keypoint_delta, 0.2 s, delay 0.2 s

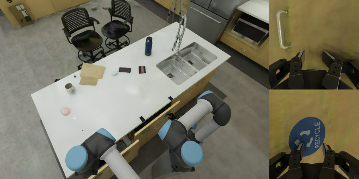R 364 1469 613, -62 57 54, 35 82 -46, 40. L -152 1470 160, -53 58 62, -34 -81 47, 40. Camera 1338, 0 84 55, 100 0 0

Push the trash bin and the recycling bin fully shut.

R477501527497496503500503499 L477499532497495503500502499
